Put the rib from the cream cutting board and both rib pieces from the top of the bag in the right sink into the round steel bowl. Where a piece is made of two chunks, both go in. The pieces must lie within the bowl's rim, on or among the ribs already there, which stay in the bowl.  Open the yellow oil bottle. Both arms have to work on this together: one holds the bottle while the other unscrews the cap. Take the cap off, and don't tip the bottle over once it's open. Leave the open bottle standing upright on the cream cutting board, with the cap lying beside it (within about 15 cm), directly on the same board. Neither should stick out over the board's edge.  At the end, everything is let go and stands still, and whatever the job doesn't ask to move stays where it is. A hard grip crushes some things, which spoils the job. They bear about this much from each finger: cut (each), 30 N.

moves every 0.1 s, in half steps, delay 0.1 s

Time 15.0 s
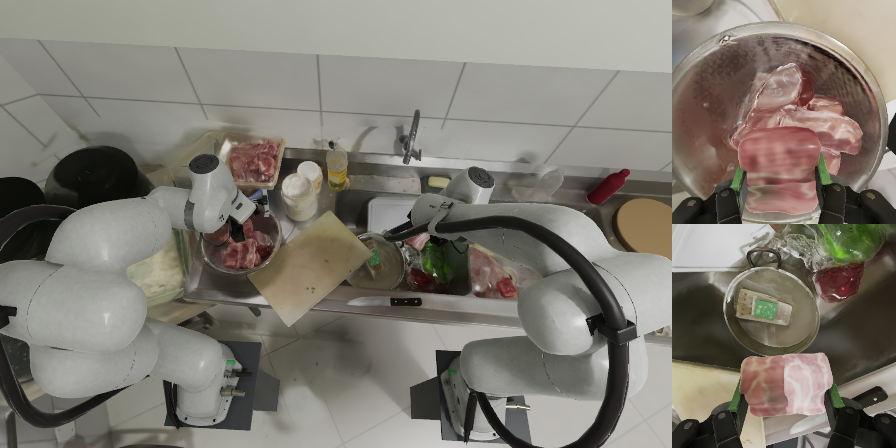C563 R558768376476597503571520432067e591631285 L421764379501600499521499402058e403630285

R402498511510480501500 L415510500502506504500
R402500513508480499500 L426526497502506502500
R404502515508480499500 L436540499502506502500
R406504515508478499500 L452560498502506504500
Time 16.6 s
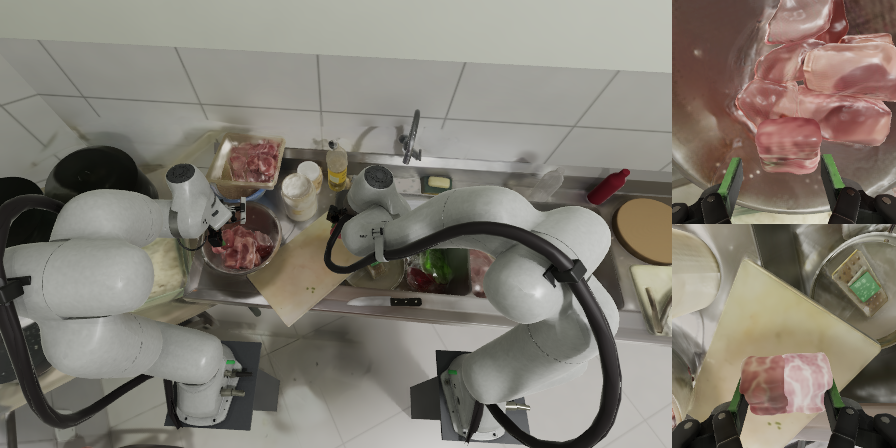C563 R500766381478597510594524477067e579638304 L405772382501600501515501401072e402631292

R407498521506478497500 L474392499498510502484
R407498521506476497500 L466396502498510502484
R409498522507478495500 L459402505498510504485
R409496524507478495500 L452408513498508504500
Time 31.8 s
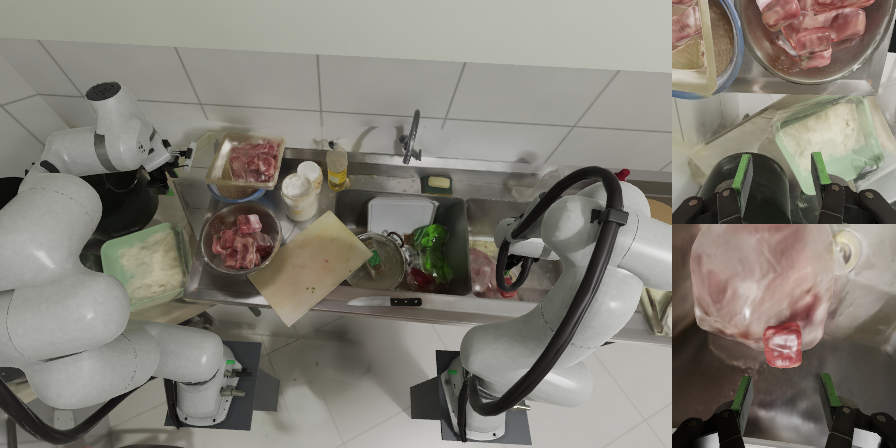C563 R648803358506597476597500525064e614643314 L382725396500600500498500400056e398630280

R507526479
R505524478
R505524478
R505526478
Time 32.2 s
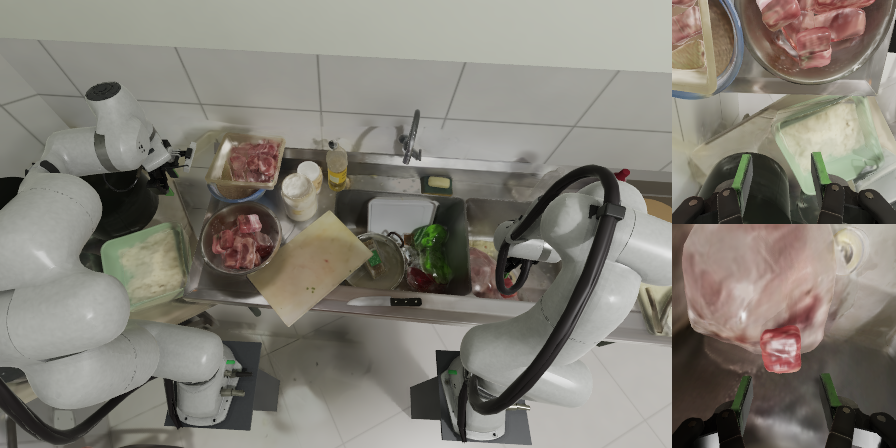C563 R648806357506597476597500525064e615645316 L382725396500600500498500400056e398630280

R504520480
R504516482
R504510482
R502508484
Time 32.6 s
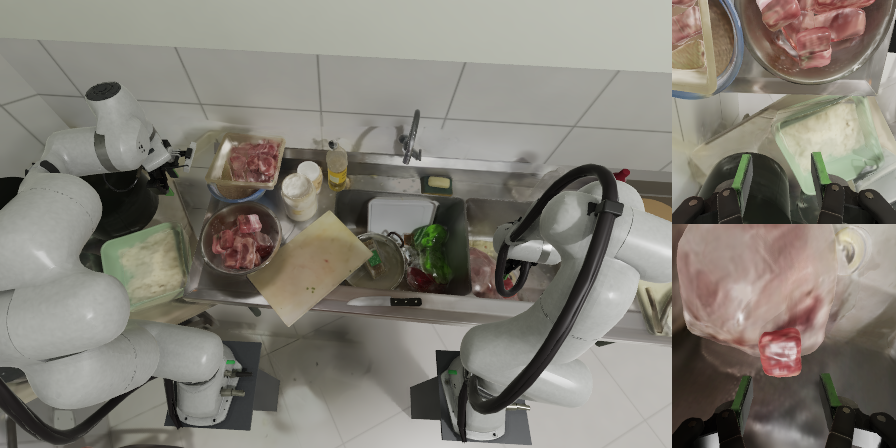C563 R648808357506597476597500525064e616646318 L382725396500600500498500400056e398630280

R502506482
R502506482
R500506482
R496504485
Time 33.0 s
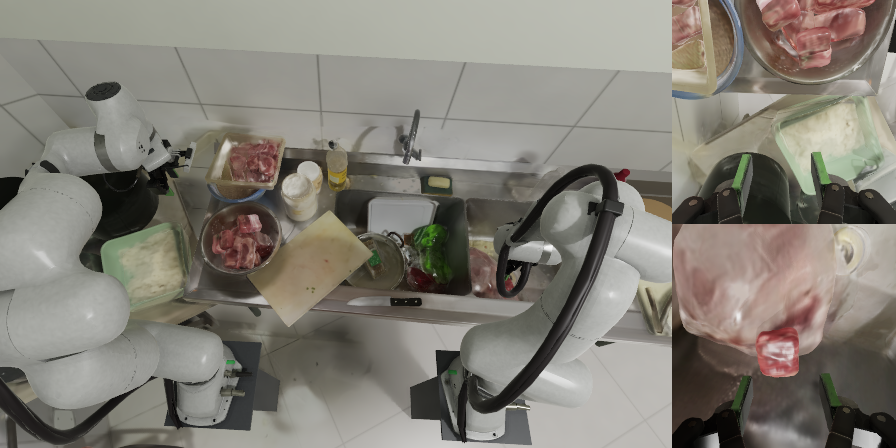C563 R650808356507597476596500527064e617646318 L382725396500600500498500400056e398630280

R493502487
R493498493
R494496497
R496496500
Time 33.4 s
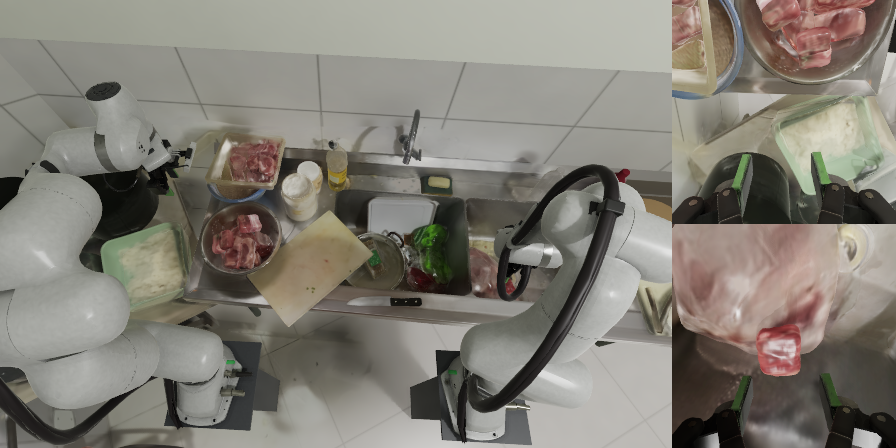C563 R649809354506597476596500527064e617646318 L382725396500600500498500400056e398630280

R498494502
R498494502
R498494502
R498494502
R498494502
R498494502
R498494502
R498494500
R498494500
R498496498
R498498498
R498498496
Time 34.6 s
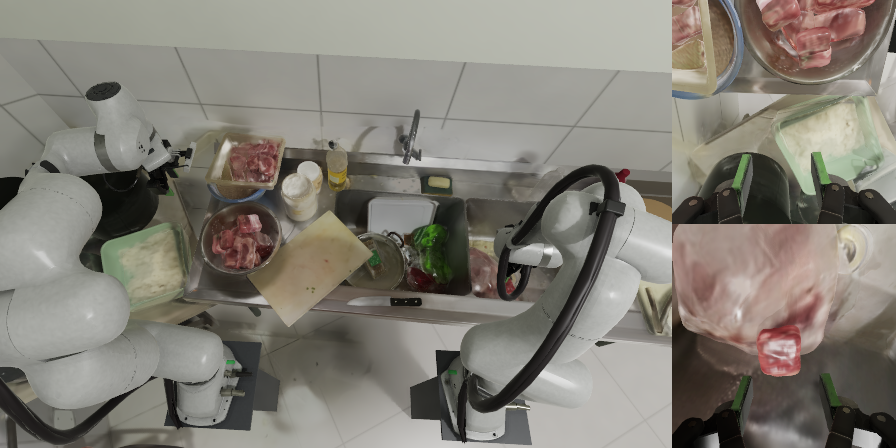C563 R649808355506597477596500527064e617646318 L382725396500600500498500400056e398630280

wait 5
R498520496
R499538490
R498562486
R500584486
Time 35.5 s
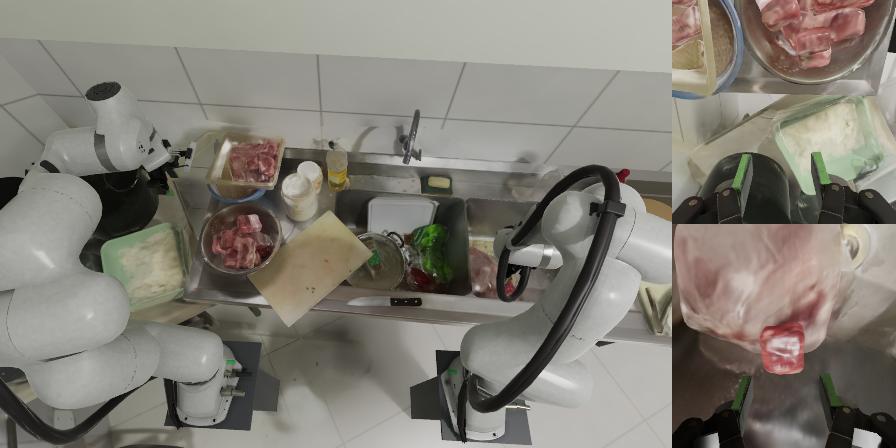C563 R648809353506597476596501527064e617647319 L382725396500600500498500400056e398630280

R506596487500498498500
R512600485
R515588490
R519574496
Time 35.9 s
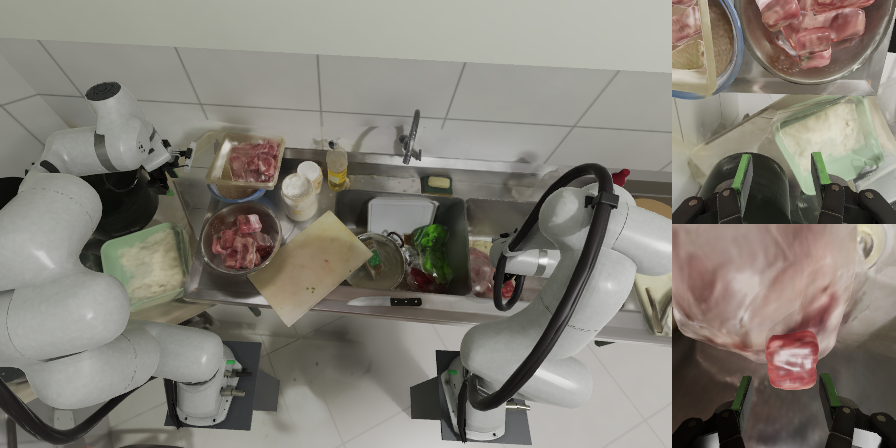C563 R646819350505597477596501527064e619651323 L382725396500600500498500400056e398630280

R519556506
R521540510
R519532512500496496481
R517530510500496496481
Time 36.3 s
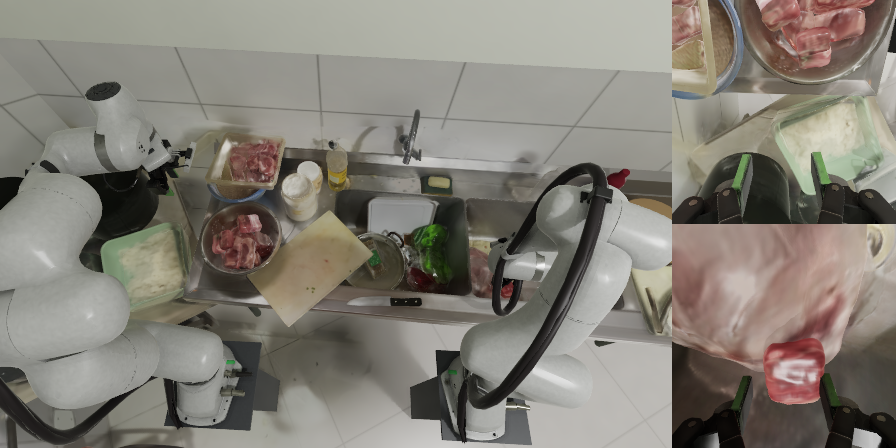C563 R647822349505597477596501527062e620654326 L382725396500600500498500400056e398630280

R517530510500496496482
R515530508
R513530508
R510528503
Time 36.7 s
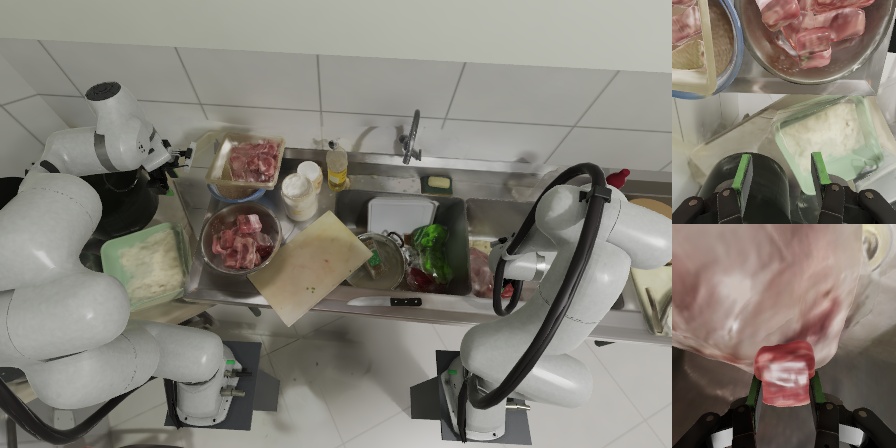C563 R648823350507597478596500528045e620655328 L382725396500600500498500400056e398630280

R506522501
R504514498
R502506498
hold
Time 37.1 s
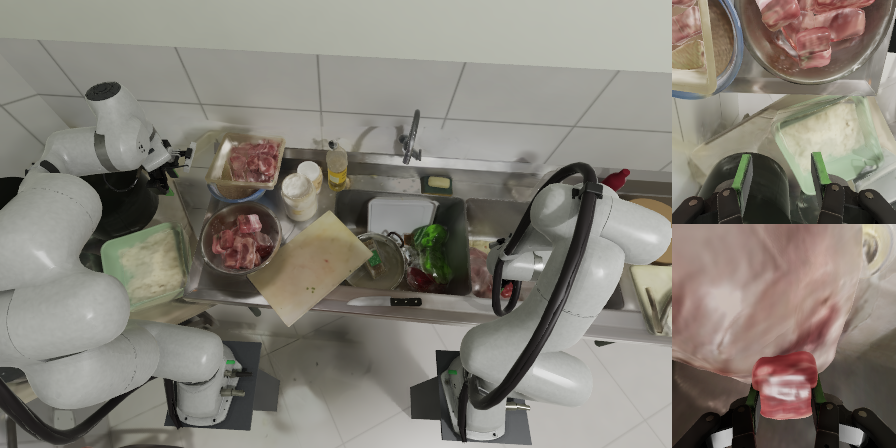C563 R649826351508597477596499529045e620658330 L382725396500600500498500400056e398630280

R502496496
R500474498
R500452500
R498414502
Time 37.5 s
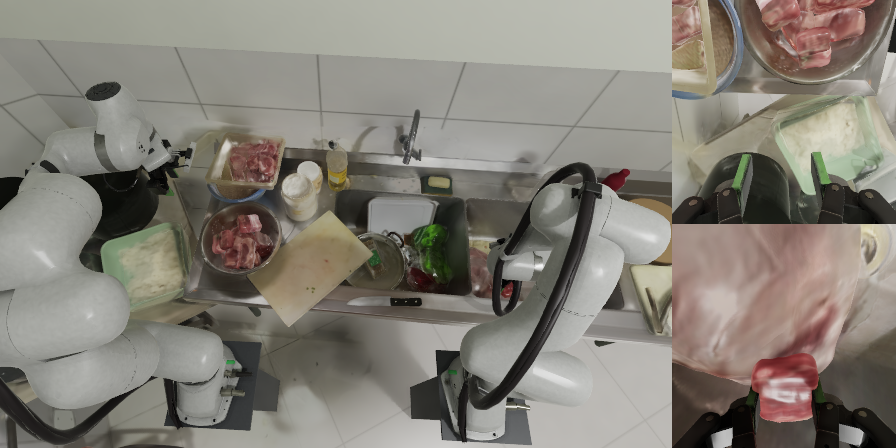C563 R649826351508597477596499528045e620657329 L382725396500600500498500400056e398630280

R496376502
R487340505
R482360496
R469352492500500504500
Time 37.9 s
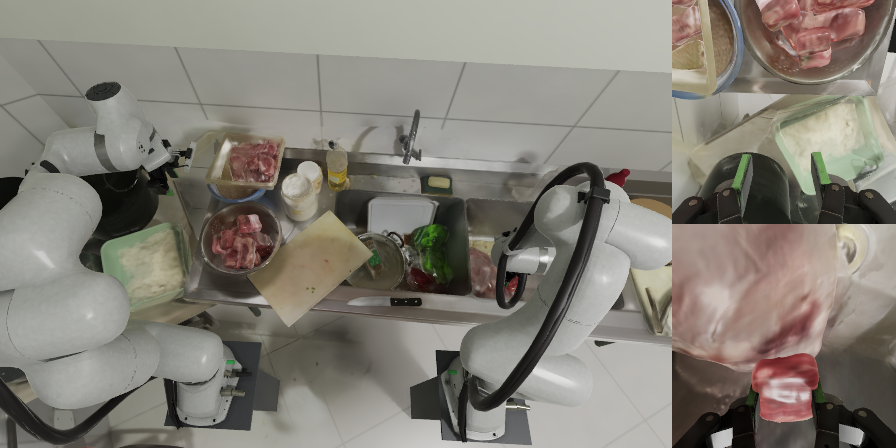C563 R652813355510597477596497527045e618651323 L382725396500600500498500400056e398630280

R453354492500502502500
R442346499500502500500
R426342514500504498500
R415342520500508496500
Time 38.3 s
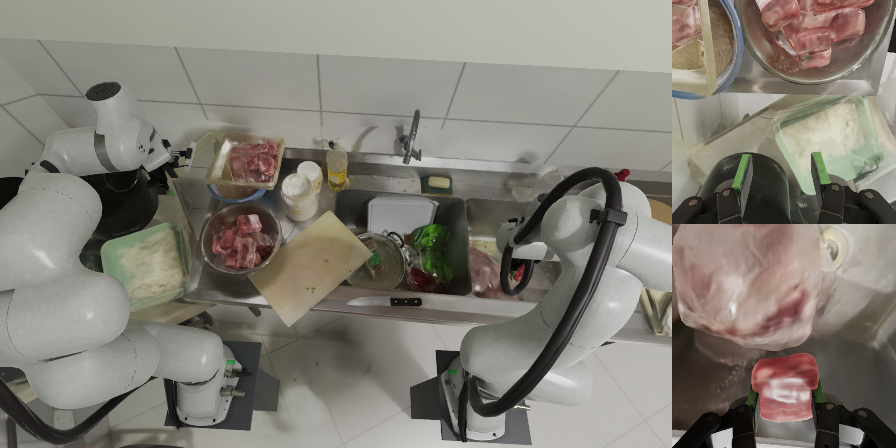C563 R649796359512597477596495527045e612641310 L382725396500600500498500400056e398630280

R407350523503510494500
R406358527503510494500
R417378521503510494500
R427394518500508496500
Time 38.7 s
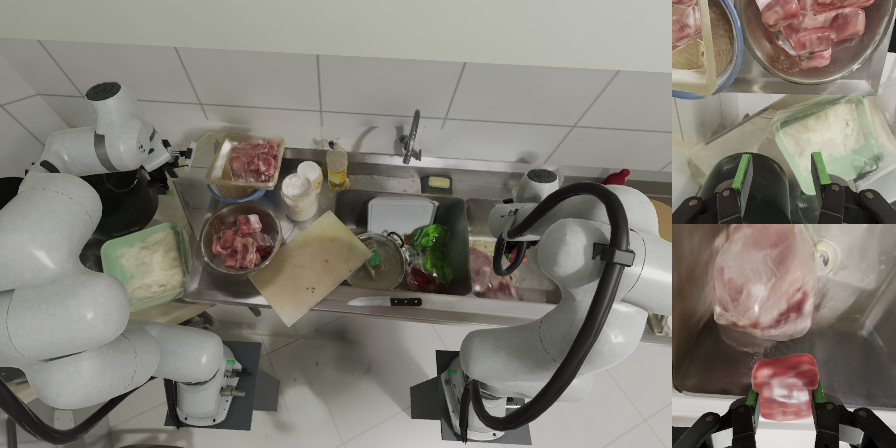C563 R639778366517596478597488523045e605634298 L382725396500600500498500400056e398630280

R449426504500506500500
R465450492
R476468483497504506500
R480476478497504506500
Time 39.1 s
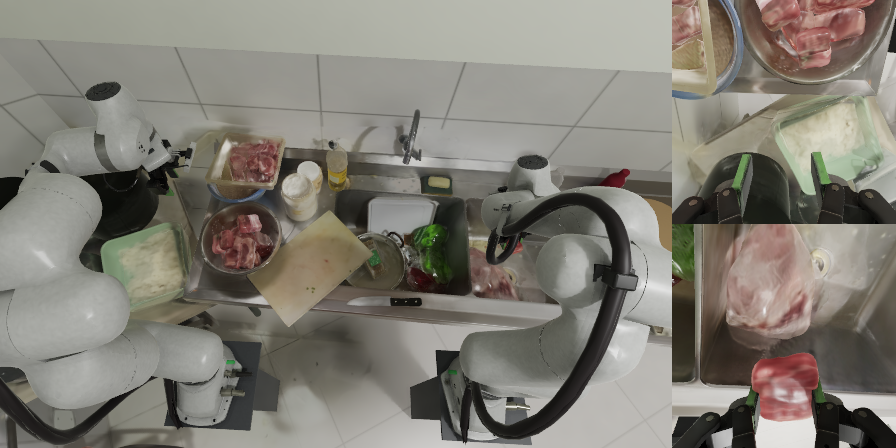C563 R635772370519596479596485522045e602633294 L382725396500600500498500400056e398630280

R480476480497504506500
R480476480497504506500
R482476482
R487478488
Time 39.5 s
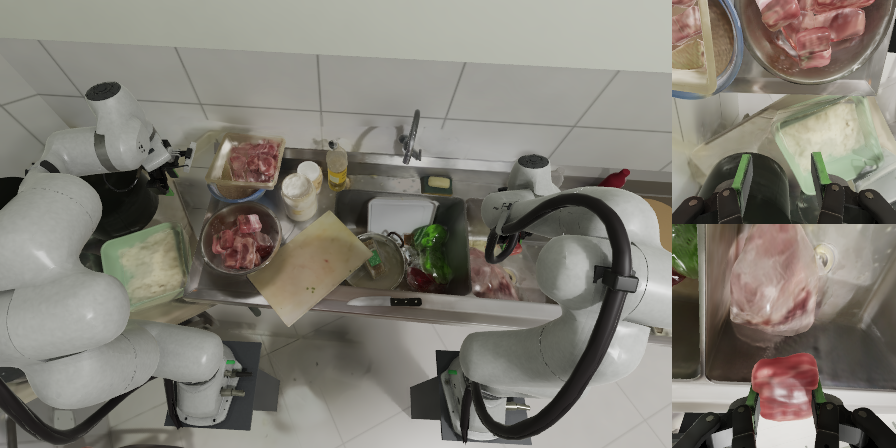C563 R633771368517596478597487520045e602632292 L382725396500600500498500400056e398630280

R493484491
R499494492
R501504490
R503508492
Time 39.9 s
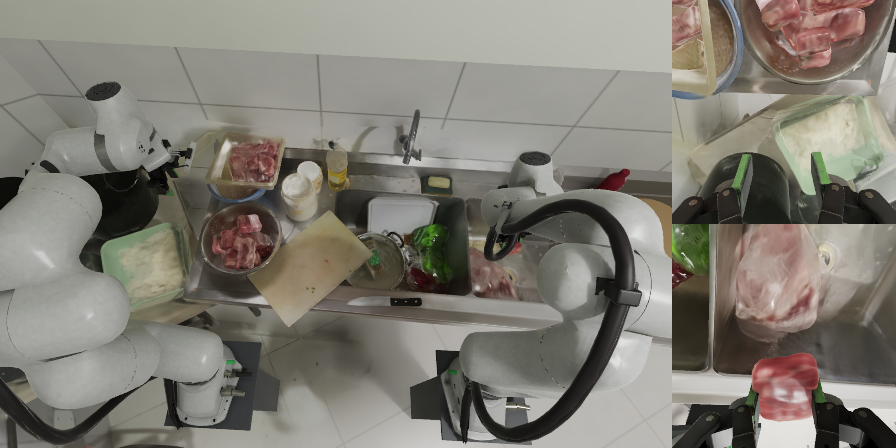C563 R632768367517596478597488520045e601632290 L382725396500600500498500400056e398630280

R502508498
R502506504
R501504508
R499504508
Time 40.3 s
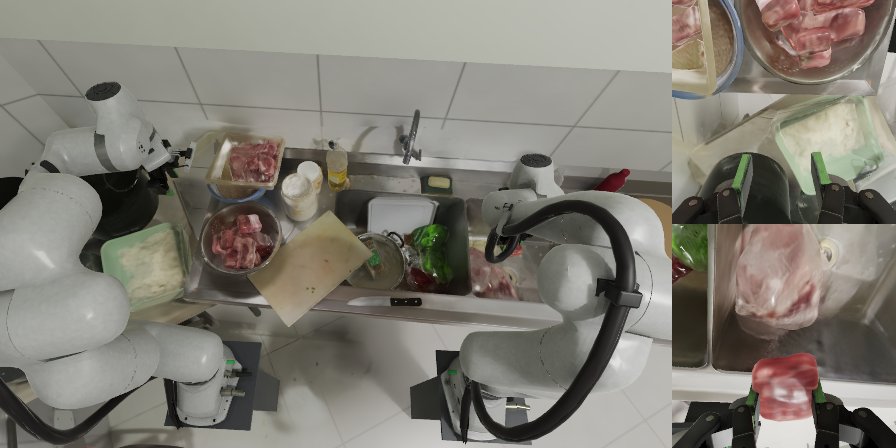C563 R633769366516596477597488520045e601632289 L382725396500600500498500400056e398630280

R501504508
R501504506
R502504504
R502504502
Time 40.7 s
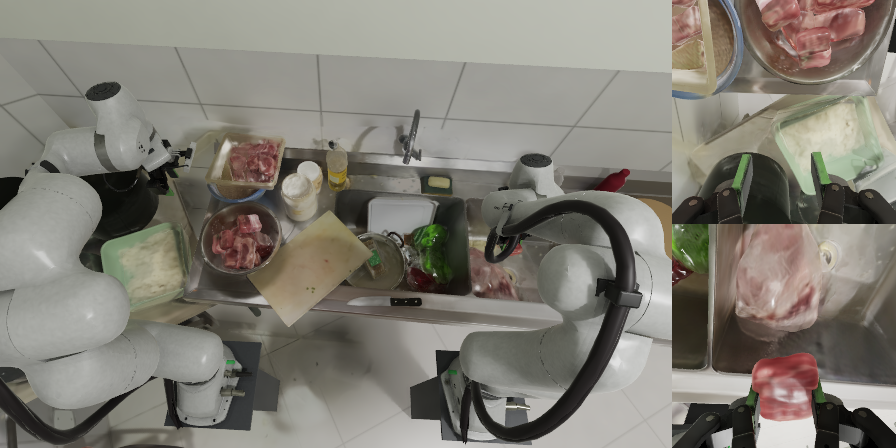C563 R632769367516596478597488520045e601632289 L382725396500600500498500400056e398630280

R502504500
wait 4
R469504504500502500500
R441502507502506502500
R424502509504508502500
R410500510504510502500
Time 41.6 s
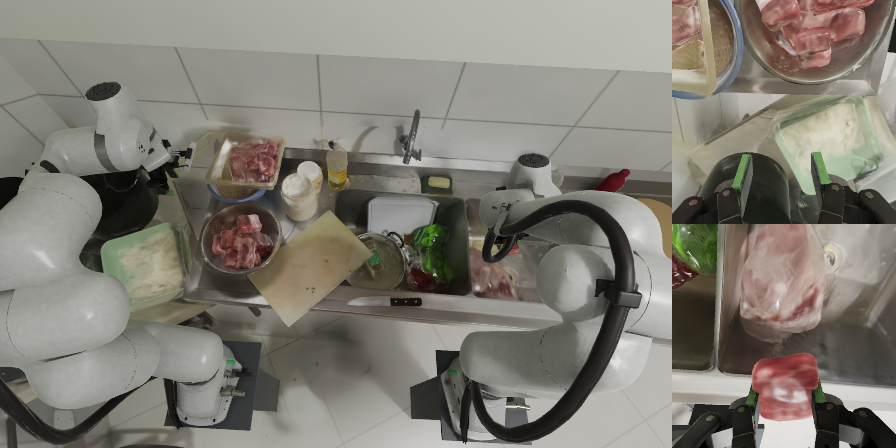C563 R628769367515597479598489519045e600632289 L382725396500600500498500400056e398630280

R402498509504512502500
R400496509506512503500
R398494508506512503500
R397492506506512503500
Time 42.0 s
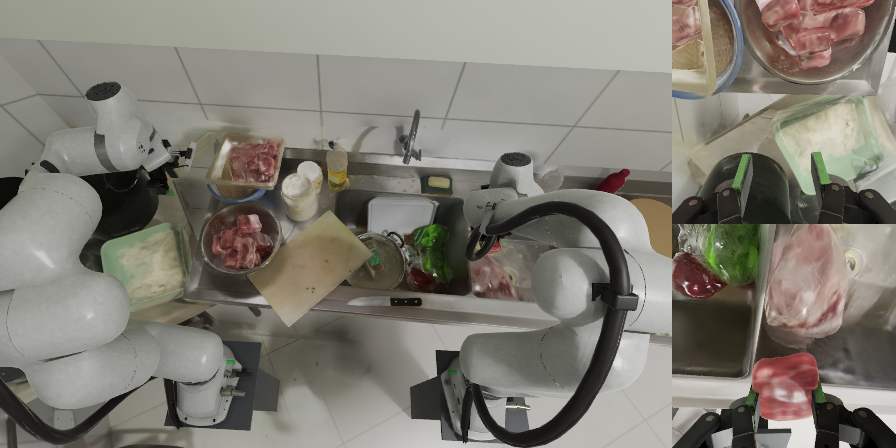C563 R614770370511597480599491515045e598632290 L382725396500600500498500400056e398630280

R399490504506514503500
R399488504506514503500
R399488504506514503500
R401488505508512503500
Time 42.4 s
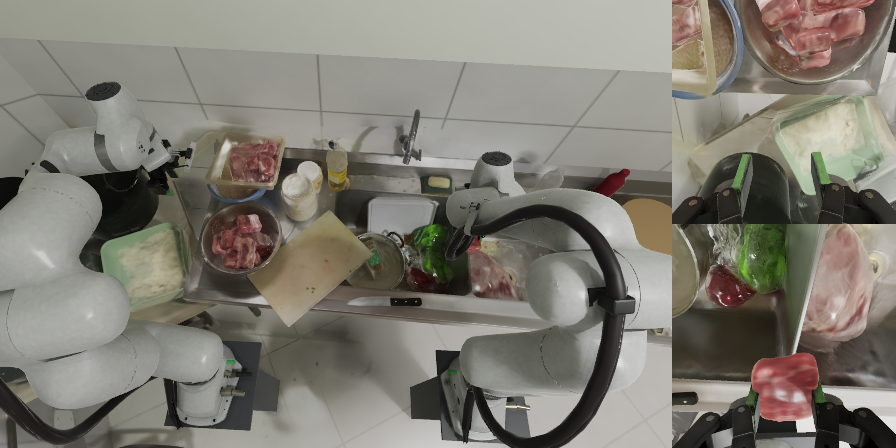C563 R599770371508598481599494509045e596632290 L382725396500600500498500400056e398630280

R399488506508512503500
R397486506508514503500
R399486506506514503500
R399486506506514503500
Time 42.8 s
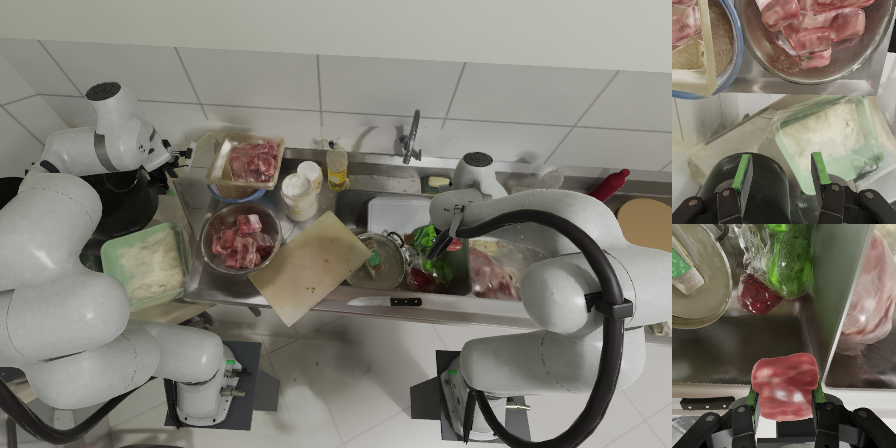C563 R585770372505599484600496504045e594632290 L382725396500600500498500400056e398630280

R398486510506514503500
R398486512506512503500
R396488514505512505500
R391490516504512504500
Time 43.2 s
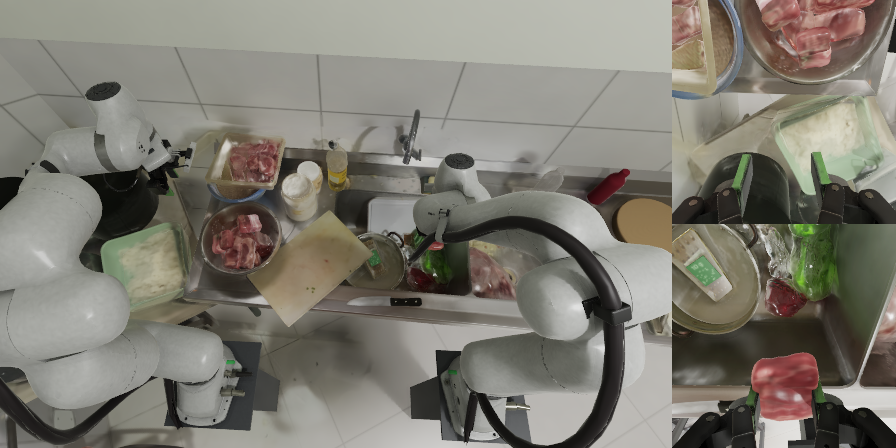C563 R571769372502599487600498499045e592632289 L382725396500600500498500400056e398630280

R393492516504514504500
R391496518504514504500
R389498517504514504500
R389500517502512504500
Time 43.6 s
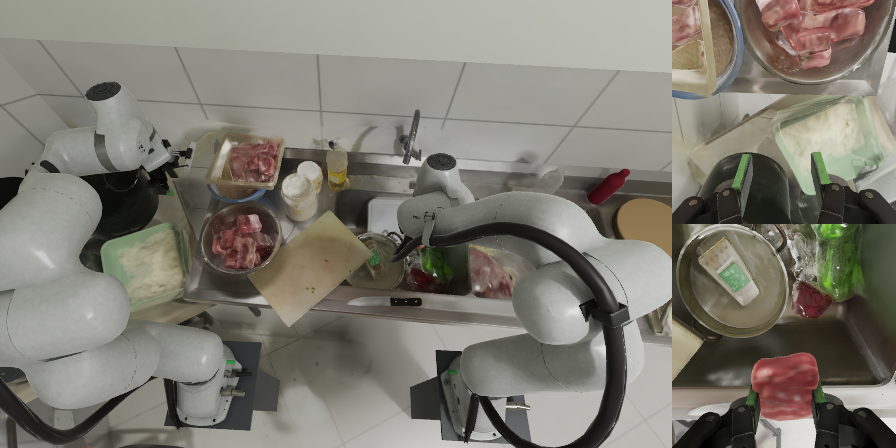C563 R557768373499599490600500493045e590632290 L382725396500600500498500400056e398630280

R388500515501512506500
R385500517501514506500
R388498515501514506500
R386498515502514504500
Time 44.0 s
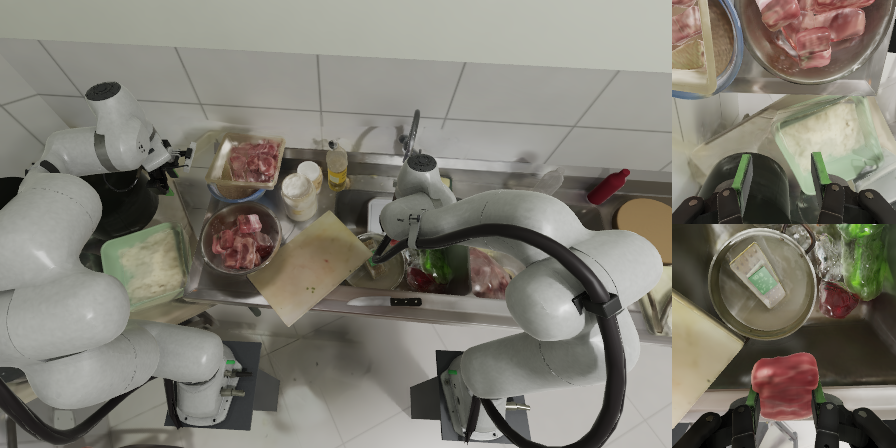C563 R542768375496600492599503488045e587633293 L382725396500600500498500400056e398630280

R384498515503514506500
R386498515503512506500
R386498513504512504500
R386498513502512504500
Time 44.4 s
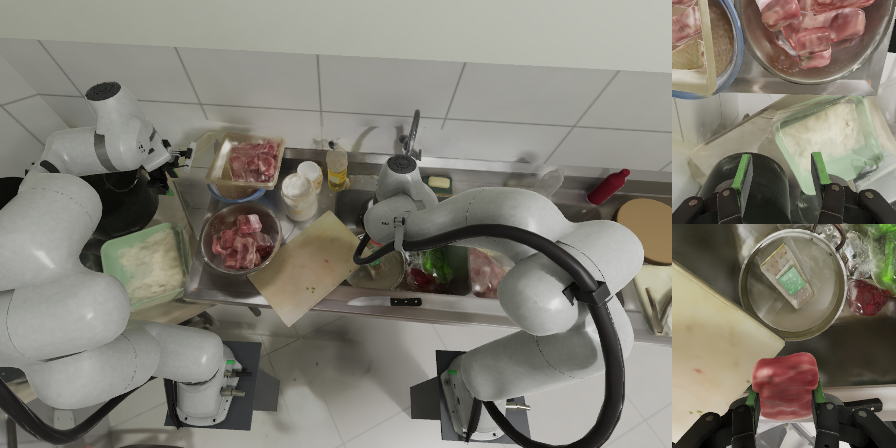C563 R528767375493600495598506483045e584635297 L382725396500600500498500400056e398630280

R388498513502512504500
R388498515504512502500
R389498515504512502500
R391498516504512502500
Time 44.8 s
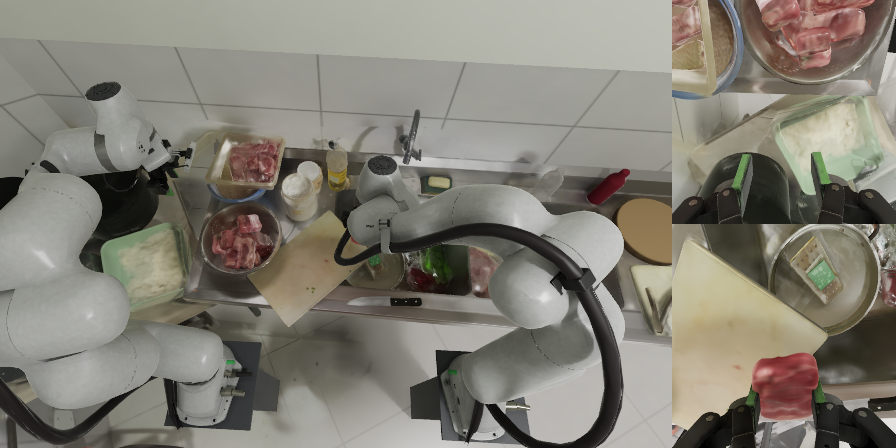C563 R513766376489599497597510477045e581637301 L382725396500600500498500400056e398630280

R391498516504510500500
R391500516506510501500
R391500516506510501500
R388500515506510503500
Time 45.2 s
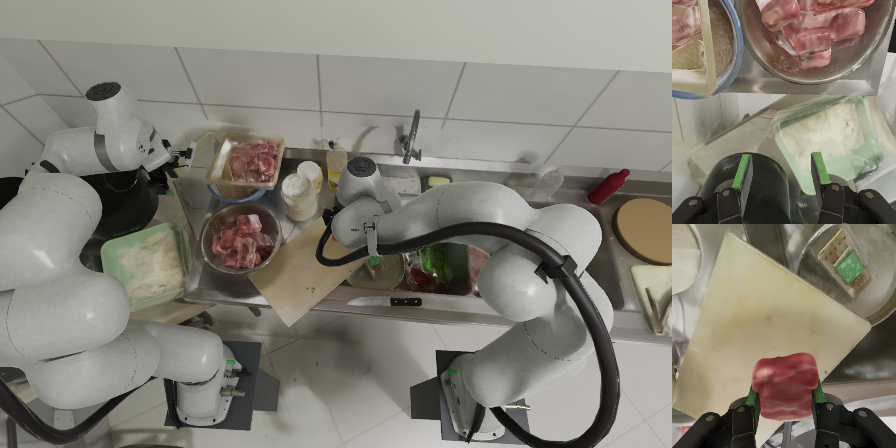C563 R498766376487599499595513472045e577639305 L382725396500600500498500400056e398630280

R388500515506512503500
R389498515506512501500
R391498516506512501500
R391498518506510501500
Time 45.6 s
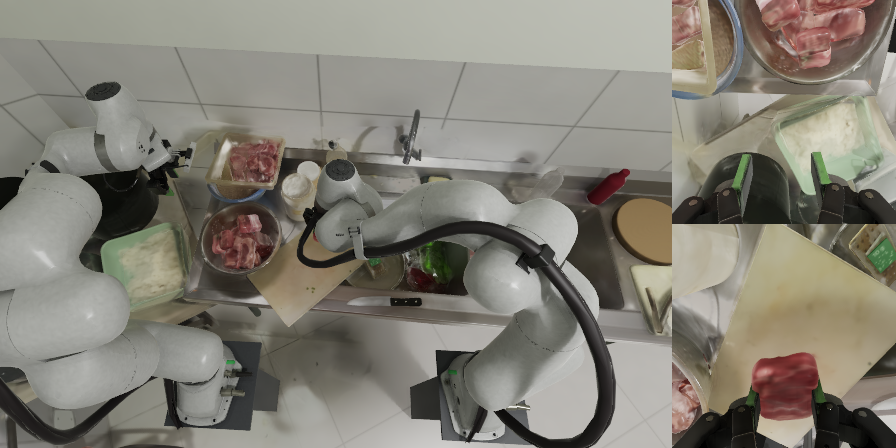C563 R483765376484599502593516468045e572642308 L382725396500600500498500400056e398630280

R393500518508510501500
R393500520508512501500
R391500518508512501500
R391498518508512501500
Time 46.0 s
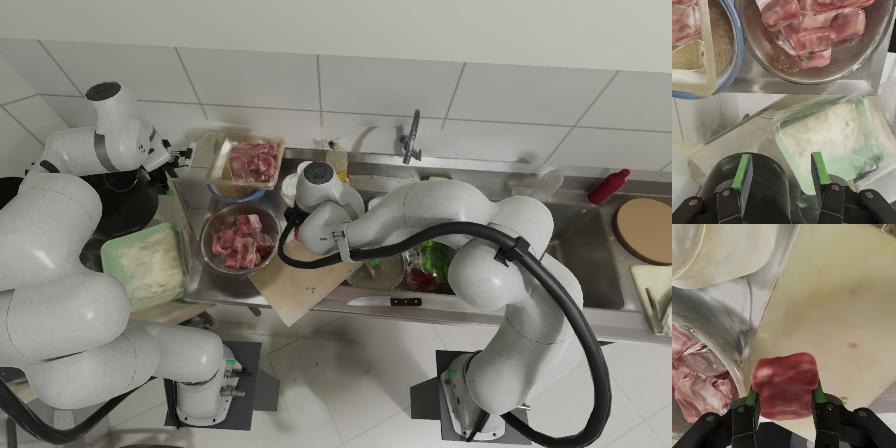C563 R469764376481598505591519463045e566647311 L382725396500600500498500400056e398630280

R391498518508512499500
R393500518508512499500
R395508518508512499500
R399514519506510497500
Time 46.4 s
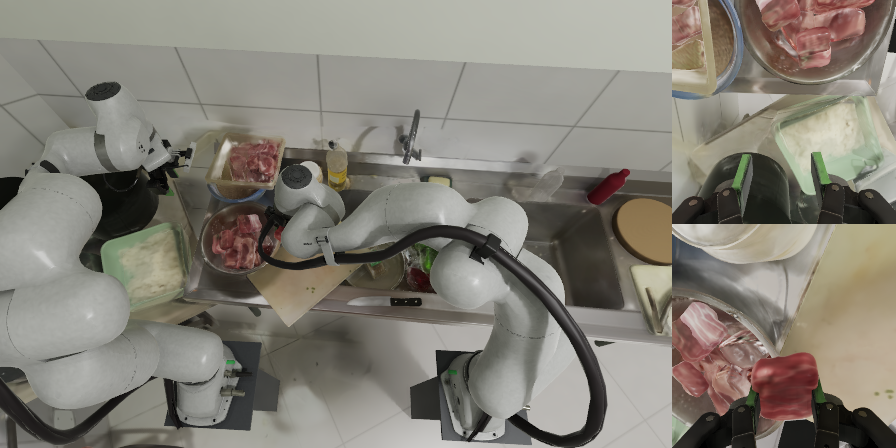C563 R454763377478597508588523459045e559652314 L382725396500600500498500400056e398630280

R409530520506510497500
R419544523507508495500
R435558525507508495500
R445566526505506495500
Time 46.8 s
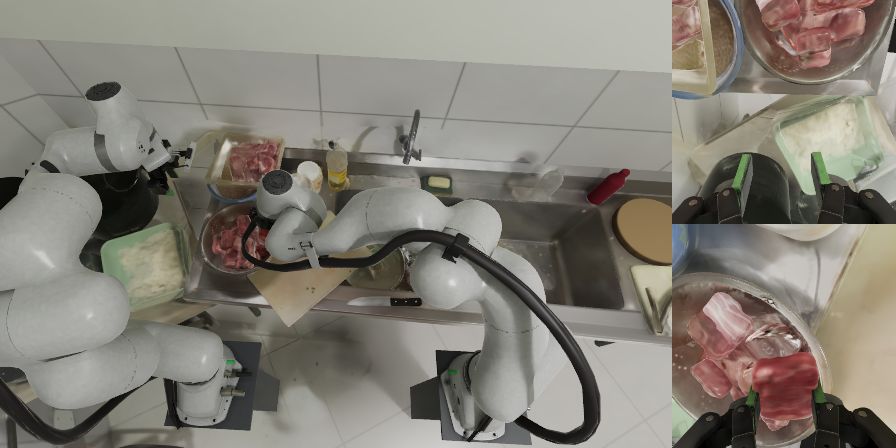C563 R443768377477597510587525456045e552659316 L382725396500600500498500400056e398630280

R459562525505504495500
R465554524507504495500
R475534521506504497515
R480514516508502497515
